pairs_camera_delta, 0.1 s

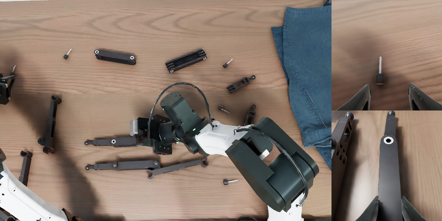R -74 85 905, -80 24 56, -5 -94 34, 19. L -484 -99 966, 17 -54 82, 98 19 -8, 38. Camera 907, -2 -34 -94

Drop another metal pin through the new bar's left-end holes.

R: position x=+1 y=-1 z=+1 rotation rx=+0.1 ry=+0.5 rz=+0.2 grip=-8 | L: position x=-9 y=+0 z=+2 rotation rx=+0.5 ry=+0.5 rz=-1.2 grip=-1
